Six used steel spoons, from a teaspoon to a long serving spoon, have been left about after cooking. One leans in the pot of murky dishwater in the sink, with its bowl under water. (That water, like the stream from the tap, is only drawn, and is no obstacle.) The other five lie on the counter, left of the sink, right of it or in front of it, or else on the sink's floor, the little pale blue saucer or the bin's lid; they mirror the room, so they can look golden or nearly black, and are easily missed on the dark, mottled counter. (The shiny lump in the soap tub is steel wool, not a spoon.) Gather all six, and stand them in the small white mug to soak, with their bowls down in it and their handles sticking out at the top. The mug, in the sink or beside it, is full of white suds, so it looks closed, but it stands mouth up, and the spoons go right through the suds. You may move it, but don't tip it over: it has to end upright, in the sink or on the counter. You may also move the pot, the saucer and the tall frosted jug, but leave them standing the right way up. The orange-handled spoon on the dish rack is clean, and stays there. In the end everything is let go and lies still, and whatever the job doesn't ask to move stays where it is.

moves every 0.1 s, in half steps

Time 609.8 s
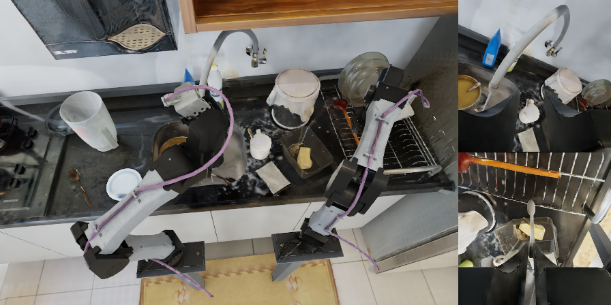C559 R604686382528590533526526407007 L488639373487507599590458515033

R501490488505496497494
R501488488505498497494
R503488488505498497494
R503488488505498497494
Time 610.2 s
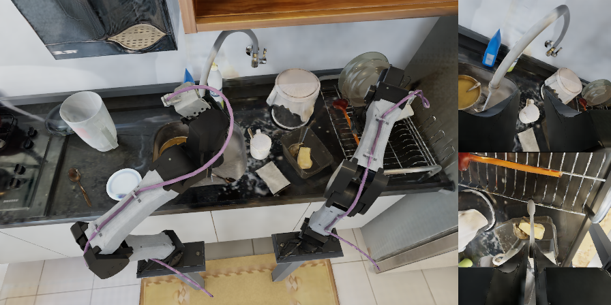C559 R604686382527590533527526407007 L488639373487507599590458515033

R502490490505500497494
R502492492
R503496497
hold
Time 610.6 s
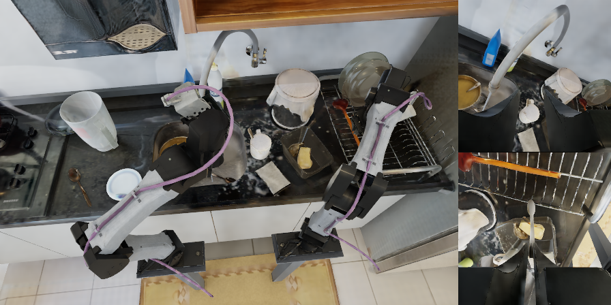C559 R604684381528589535527528408007 L488639373487507599590458515033

hold
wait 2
L502516500499508506500
L502532500495518513500
L502562498490532526500
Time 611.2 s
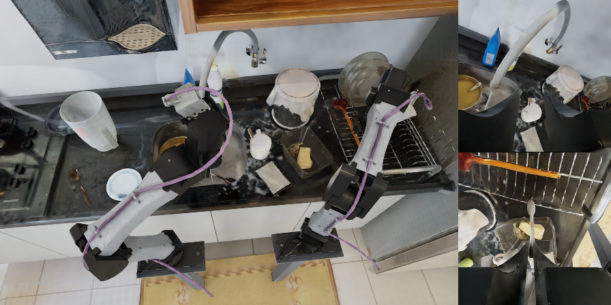C559 R604684381528589535527528408007 L488640373489507599591460513033

L507580495486544534500
L514596493485556542500
L521606490484564544500
L523614487486570546500
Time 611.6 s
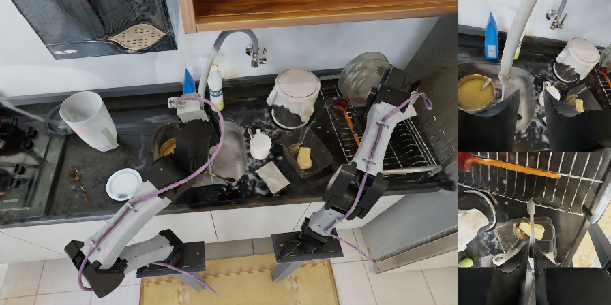C559 R604684381528589535527528408007 L485657373510516598598480494033

L526616483488574546500
L525616479488576546500
L526618475490578545500
L523620472492580543500
